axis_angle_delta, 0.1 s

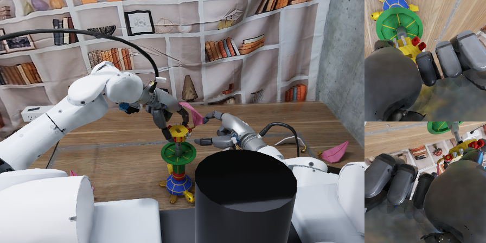R 470 -55 267, 40 71 -59, -91 40 -14, 66, tips -40 -136 230, -38 -213 230, -7 -148 128, 12 -151 122, 32 -151 116. L 503 24 251, -4 -4 -100, 87 -50 -2, 59, tips -48 136 234, -50 208 233, -12 147 136, 10 150 133, 29 151 125. Camera -204 71 813, 80 -8 -59, -10 -99 0

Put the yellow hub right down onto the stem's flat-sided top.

right position: -1.2 2.2 2.3; rotation: 0.68 -0.31 0.66 4.5; gripper: 6.6; thumb: 0.0 -0.1 0.0; index: 0.0 0.0 0.0
left position: -0.1 0.0 -0.2; rotation: -0.87 0.26 0.42 0.1; gripper: 1.7; thumb: 0.0 0.0 0.0; index: 0.0 0.0 0.0; ring: 0.0 0.0 0.0
